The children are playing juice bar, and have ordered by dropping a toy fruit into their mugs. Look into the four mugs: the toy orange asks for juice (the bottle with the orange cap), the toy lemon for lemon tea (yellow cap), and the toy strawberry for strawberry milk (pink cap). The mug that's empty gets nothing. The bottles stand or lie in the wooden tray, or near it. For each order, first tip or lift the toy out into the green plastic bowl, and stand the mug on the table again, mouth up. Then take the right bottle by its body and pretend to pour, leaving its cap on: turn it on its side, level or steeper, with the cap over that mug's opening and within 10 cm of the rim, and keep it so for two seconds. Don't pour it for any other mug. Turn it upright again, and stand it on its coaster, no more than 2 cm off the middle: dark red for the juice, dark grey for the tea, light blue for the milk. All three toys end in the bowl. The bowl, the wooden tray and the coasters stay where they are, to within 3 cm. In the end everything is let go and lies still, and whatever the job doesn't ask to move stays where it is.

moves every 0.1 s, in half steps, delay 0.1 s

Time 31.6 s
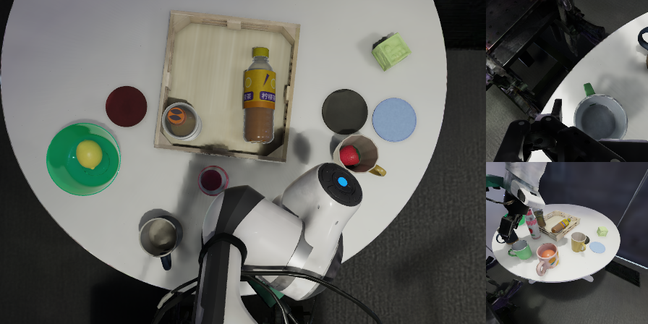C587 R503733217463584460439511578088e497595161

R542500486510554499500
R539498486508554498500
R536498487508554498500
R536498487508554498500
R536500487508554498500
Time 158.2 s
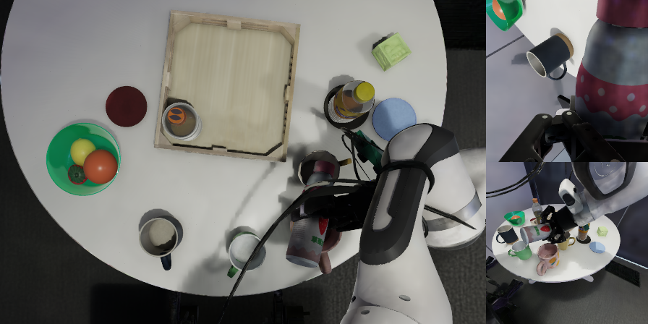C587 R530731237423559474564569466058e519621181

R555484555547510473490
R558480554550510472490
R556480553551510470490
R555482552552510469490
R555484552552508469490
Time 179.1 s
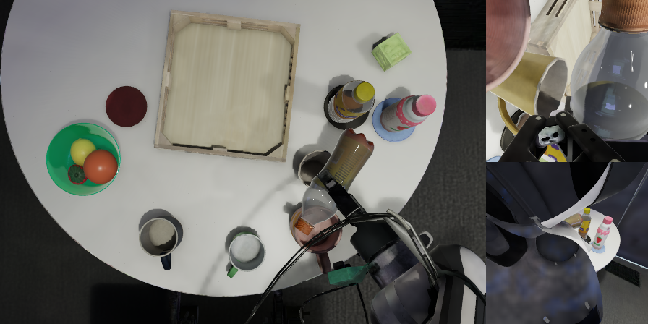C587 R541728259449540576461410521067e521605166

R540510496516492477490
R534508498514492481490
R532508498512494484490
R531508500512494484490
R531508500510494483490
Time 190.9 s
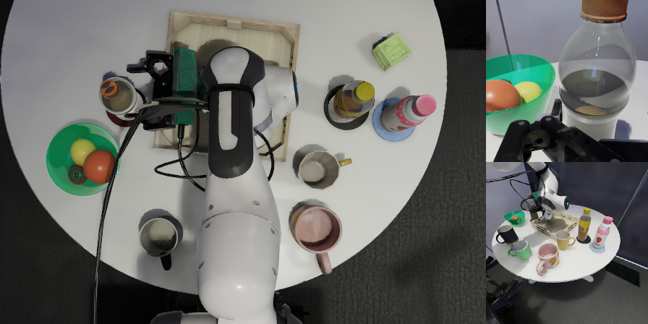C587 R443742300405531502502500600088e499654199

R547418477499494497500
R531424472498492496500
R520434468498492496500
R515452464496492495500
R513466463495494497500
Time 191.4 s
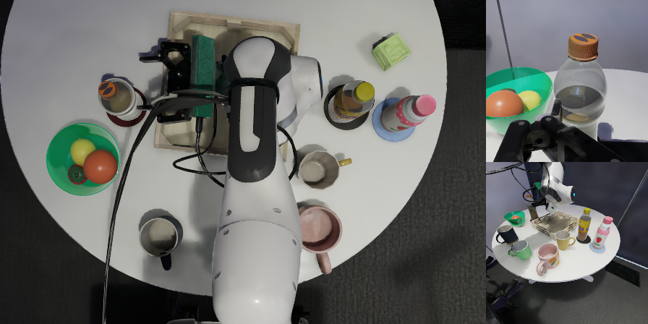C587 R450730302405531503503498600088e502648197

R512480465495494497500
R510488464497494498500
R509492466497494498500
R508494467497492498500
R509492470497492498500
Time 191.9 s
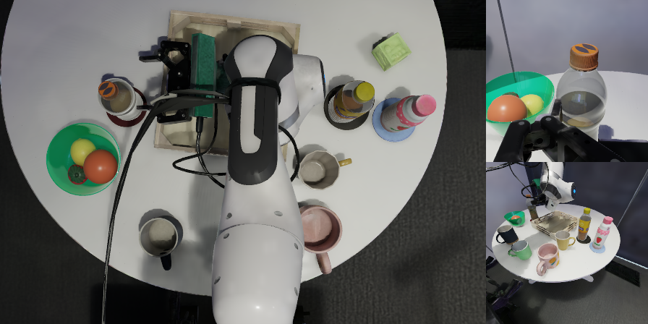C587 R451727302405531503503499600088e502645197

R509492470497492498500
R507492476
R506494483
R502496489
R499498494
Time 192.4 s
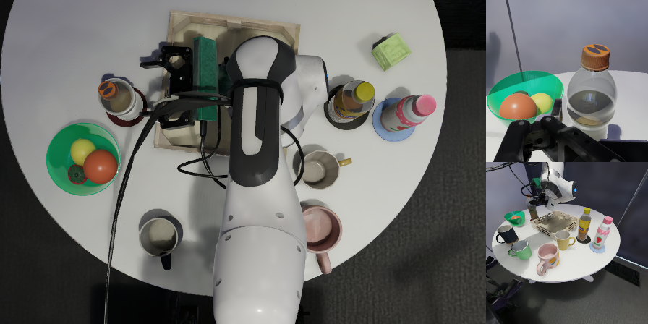C587 R452726298405532499499500600088e503643196

hold
hold
R498504503
R498502503
R498502503
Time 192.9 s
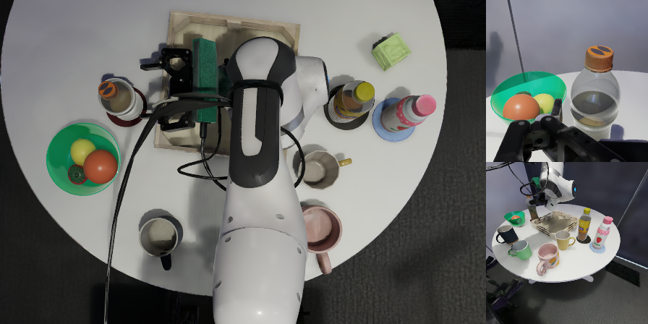C587 R452726297405532499499501600088e503642196

R498502503
R498502503
R500502504
R500502504
R500502504
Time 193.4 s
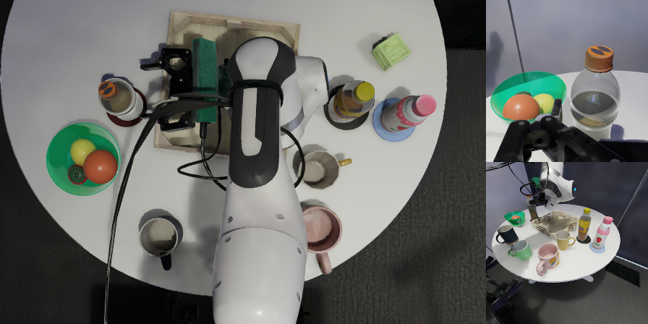C587 R452726297405532499499501600088e503642196

R500502504
R500502504
R500502504
R500502504
R500502504
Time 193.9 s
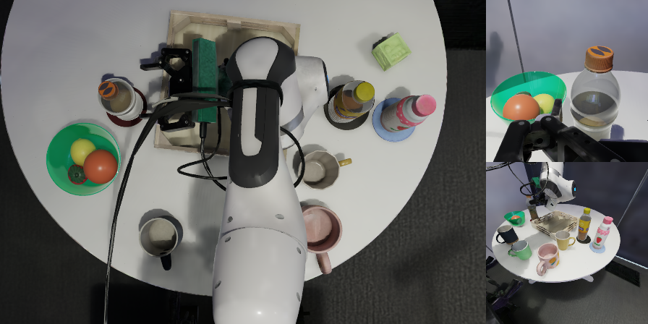C587 R452726297405532499499501600088e503642196

R500504504
done
